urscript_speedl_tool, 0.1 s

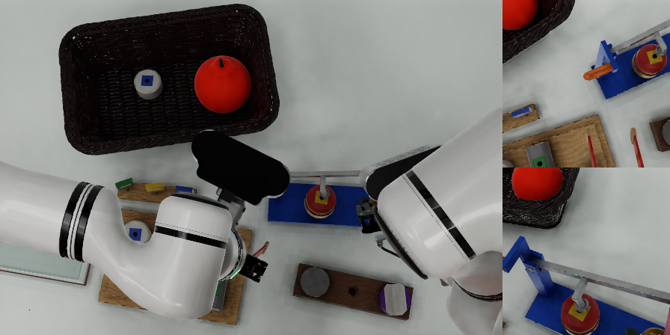R 165 918 234, -17 87 46, 94 0 35, 28. L -22 866 153, 8 98 15, 89 0 -46, 46. Camera 1025, 0 96 29, 100 0 0

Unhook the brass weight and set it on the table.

speedl(in_tool([0.041, -0.043, -0.084, -0.01, -0.07, 0.02]), a=5) # right
rq_move(255) # right
speedl(in_tool([0.000, 0.000, 0.000, 0.00, 0.00, 0.00]), a=5) # left
rq_move(71) # left
